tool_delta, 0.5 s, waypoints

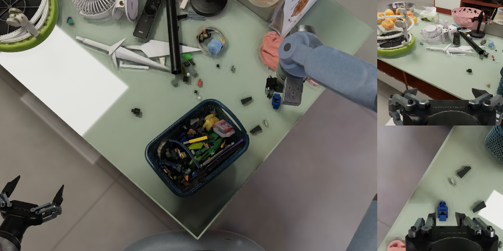R 243 1237 398, 0 100 -1, -99 0 15, 37. L -337 1079 150, 18 59 79, 98 -3 -20, 103. Camera 1285, 0 97 25, 100 0 0

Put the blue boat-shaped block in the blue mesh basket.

R497494513500500498501
